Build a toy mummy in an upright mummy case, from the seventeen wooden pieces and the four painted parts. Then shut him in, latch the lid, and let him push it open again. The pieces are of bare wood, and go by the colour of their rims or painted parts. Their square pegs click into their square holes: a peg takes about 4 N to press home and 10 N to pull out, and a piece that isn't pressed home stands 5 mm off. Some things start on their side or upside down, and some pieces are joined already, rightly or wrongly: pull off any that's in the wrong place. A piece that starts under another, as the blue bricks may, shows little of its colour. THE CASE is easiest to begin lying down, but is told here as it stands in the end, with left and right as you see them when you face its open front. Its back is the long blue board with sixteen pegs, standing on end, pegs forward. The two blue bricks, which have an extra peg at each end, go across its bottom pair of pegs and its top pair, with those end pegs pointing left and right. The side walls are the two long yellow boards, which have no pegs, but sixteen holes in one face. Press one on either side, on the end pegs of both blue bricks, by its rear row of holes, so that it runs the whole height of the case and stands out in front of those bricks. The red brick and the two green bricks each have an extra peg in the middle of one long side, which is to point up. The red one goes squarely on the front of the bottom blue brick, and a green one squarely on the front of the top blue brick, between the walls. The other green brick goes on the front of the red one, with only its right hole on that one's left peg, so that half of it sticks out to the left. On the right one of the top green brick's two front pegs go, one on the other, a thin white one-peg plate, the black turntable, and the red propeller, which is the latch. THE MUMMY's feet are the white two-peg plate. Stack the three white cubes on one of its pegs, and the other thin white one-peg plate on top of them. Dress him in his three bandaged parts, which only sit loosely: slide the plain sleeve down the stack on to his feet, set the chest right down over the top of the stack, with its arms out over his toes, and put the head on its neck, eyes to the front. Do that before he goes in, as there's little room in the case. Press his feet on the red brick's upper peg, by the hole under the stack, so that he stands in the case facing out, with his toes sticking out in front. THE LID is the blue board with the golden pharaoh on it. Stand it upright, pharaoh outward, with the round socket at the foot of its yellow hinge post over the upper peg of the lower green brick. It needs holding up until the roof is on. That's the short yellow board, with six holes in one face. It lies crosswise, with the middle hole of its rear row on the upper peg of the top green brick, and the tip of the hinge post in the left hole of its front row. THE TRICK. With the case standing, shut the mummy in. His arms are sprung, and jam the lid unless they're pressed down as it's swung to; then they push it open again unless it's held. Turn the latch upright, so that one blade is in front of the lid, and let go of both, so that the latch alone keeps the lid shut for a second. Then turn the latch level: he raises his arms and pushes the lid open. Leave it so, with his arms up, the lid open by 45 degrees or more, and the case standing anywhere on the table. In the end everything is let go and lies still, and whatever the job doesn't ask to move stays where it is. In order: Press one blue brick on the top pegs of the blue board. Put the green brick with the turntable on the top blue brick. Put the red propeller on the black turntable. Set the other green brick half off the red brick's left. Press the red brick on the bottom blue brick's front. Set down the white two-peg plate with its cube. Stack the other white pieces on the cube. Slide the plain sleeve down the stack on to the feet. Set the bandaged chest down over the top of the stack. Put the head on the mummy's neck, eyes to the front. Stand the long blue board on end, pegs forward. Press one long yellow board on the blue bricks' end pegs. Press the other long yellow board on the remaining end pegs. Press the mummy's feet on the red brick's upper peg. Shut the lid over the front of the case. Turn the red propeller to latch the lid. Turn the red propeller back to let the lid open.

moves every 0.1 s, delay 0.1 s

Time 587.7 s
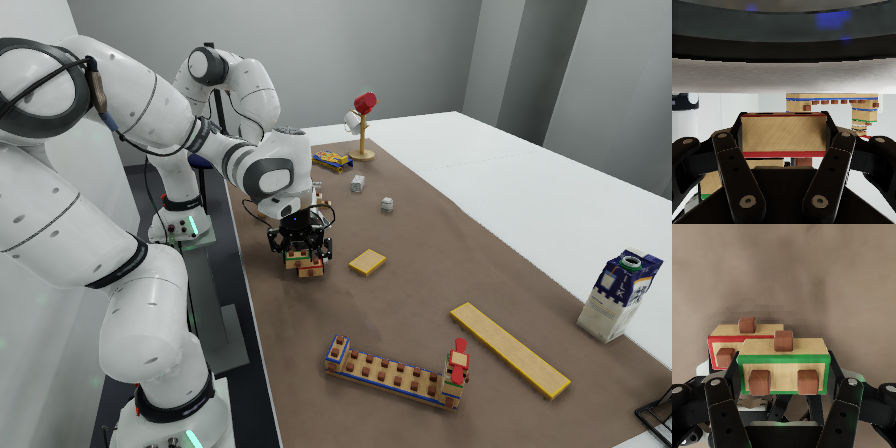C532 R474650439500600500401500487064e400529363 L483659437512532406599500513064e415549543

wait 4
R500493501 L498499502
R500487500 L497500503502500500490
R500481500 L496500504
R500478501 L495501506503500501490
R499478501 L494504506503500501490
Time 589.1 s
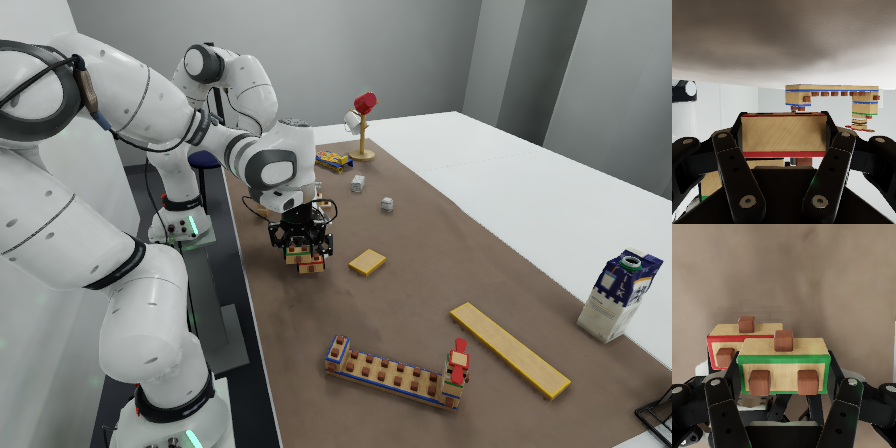C532 R475646438497600500401497487064e398530362 L483654435512531406599500513064e413547542

R498476504 L490519513506500501490
R498476504 L490520514506500501490
R498478505 L490521514506500501490
R499480505 L491523514506500501490
R499481505 L491524514506500502490
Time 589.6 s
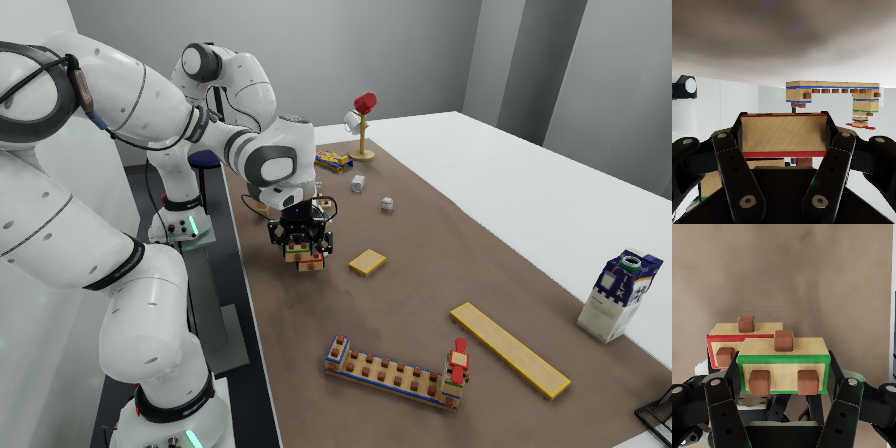C532 R475644438497600500401497487064e397530361 L483652435512532406599500513064e411546542

R499481504 L491525514506500502490
R499481504 L491525514506500502490
R499482505 L491526515506500502490
R499485505 L491529516507500502490
R499489505 L491532517507500502490
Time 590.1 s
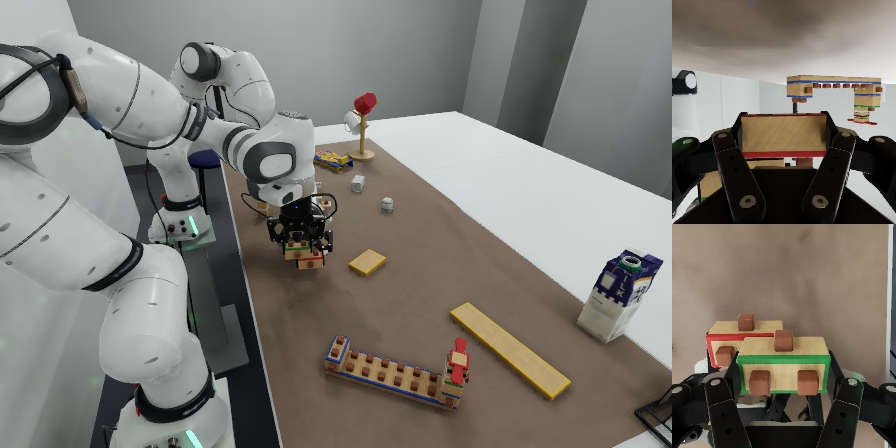C532 R475641437497600500401498487064e396531360 L483650434512530405599499512064e411545542

R499492505 L491535517508499503490
R500493505 L491537518508499503490
R500494505 L491537518508499503490
R500494505 L491537518508499503490
R505493501500502497490 L486540519508500504490
R511493497500504496490 L481543520508500506490
R511493497500506495490 L481543520508500506490
R511493497500509494490 L481543520508500506490
R511493497500509496490 L481543520509500505490
R511498493499508499490 L482536516506501505490
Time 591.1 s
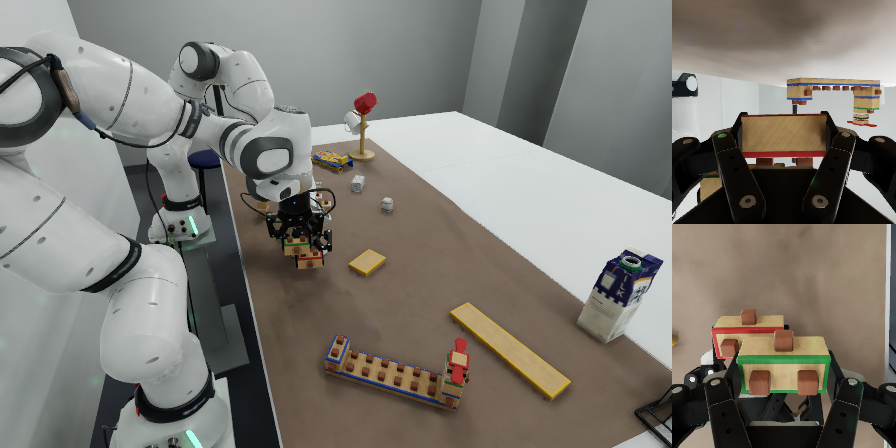C532 R475636440501600502401501489064e394532359 L481654437512534407599501513064e410545542

R508510486497502501490 L490523511504501503490
R507518485496497502490 L497516509503500502490
R506522485496497500490 L499512507
R505523485497499498490 L500508504
R504523486497505498490 L500504502
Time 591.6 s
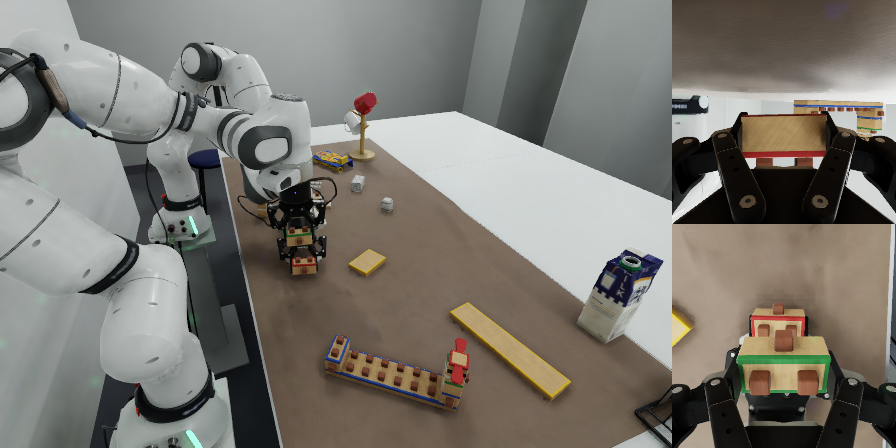C532 R476633440502600503401502486064e392532358 L478659439511537408599502512064e411546542

R504523486497509498490
R505523485496509500490
R505523485496508502490 L501498500
R505523485496505501490 L501498500
R505523485496503500490 L501498500
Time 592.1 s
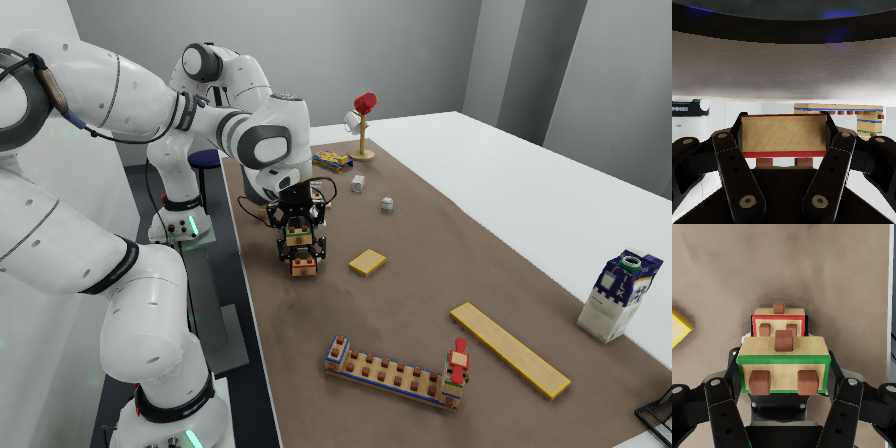C532 R476633440502600503401502488064e392532358 L478660439510537408599503512064e412546542

R505523485496503500490 L501498500
R505523485496503500490 L501498500
R505523485496503500490 L501498499
R505523485496503500490 L501498499
R505522487497503500490 L500498499
R506518491498503500490 L500498499
R504512496 L500498499
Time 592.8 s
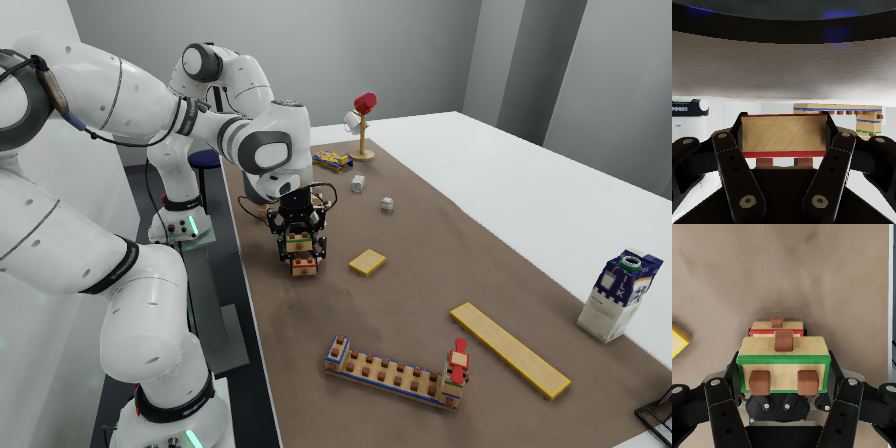C532 R476637437502600500401502489064e392532359 L478660440510537408599503512064e412546542

R503506501 L500498499
R501502503
R500499503
R500498503
R500497502
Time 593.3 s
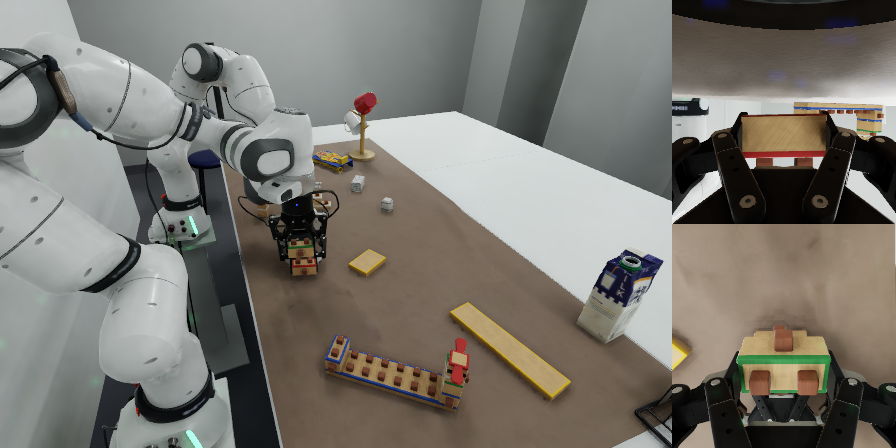C532 R477640436502600500400502491064e393532360 L478660439510537408599503512064e412546542

R500497502
R500497502
R500498502
hold
hold
hold
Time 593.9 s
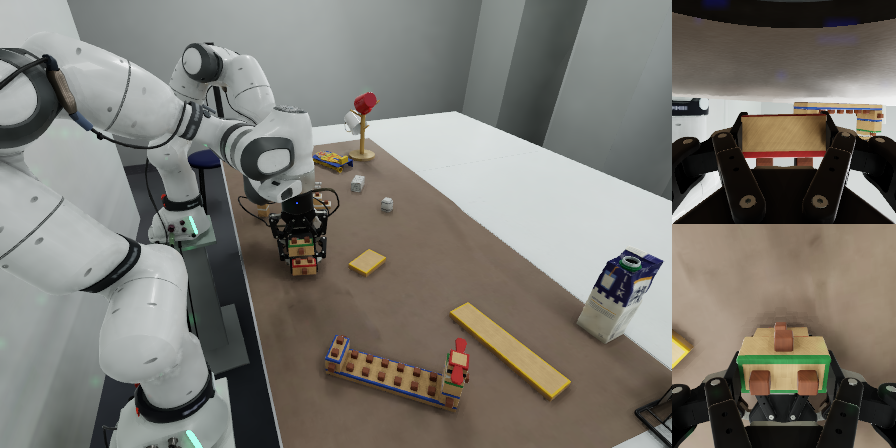C532 R477639437502600500400502490064e394531360 L478660439510537408599503512064e412546542

hold
R506502505500498501490 L500502500501499499490
R511503510500496501490 L500504500502498499490
R515505514500495502490 L500505500502497499490
R516506516501495502490 L500506499502497498490
R515506515501495502490 L500505499502496498490
R513505513502495502490 L500505499502496498490
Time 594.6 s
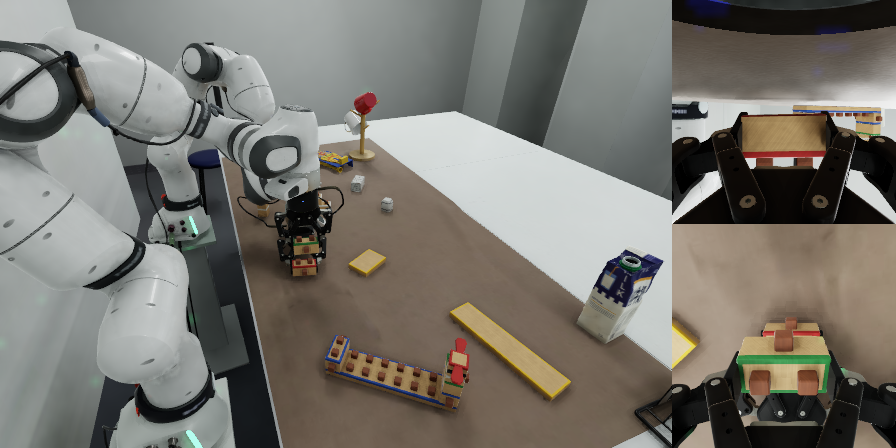C532 R481640440502600499401501488064e399530363 L478661440511539409599503514064e412546542

R511504511502495502490 L500505499502497498490
R510503509502495501490 L499505499501497497490
R509503508501495501490 L499505499501497497490
R509503508501495500490 L499505499501497497490
R507503506501495500490 L498506499501497497490
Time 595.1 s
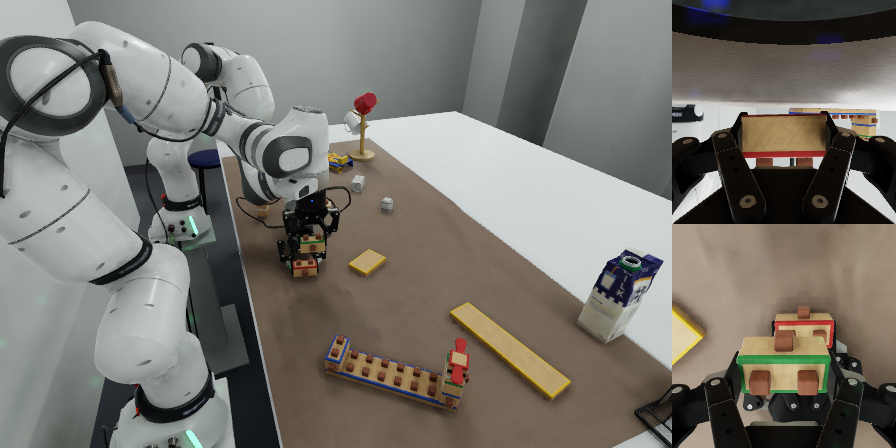C532 R484640443500600500401500486064e406528365 L479661440513540409599502515064e412546542

R505503504501496500490 L498505499501498498490
R503502502501497500490 L498505499501498498490
R503501502501497500490 L498505499
R502501501501497500490 L498504499
R502501501501497499490 L498504499
